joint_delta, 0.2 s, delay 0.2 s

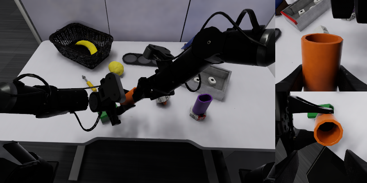R joints 48 87 -56 37 44 -9, 188 12 172, 4 60 -80, 50 -70 -50, 62. L joints -32 76 -15 46 -31 -2, 216 63 112, 48 -70 -53, -88 -35 -33, 42. Camera -93 16 536, 63 4 -77, 5 -100 -1

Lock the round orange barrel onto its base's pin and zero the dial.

R491531470494487308501 L500500500500500500458
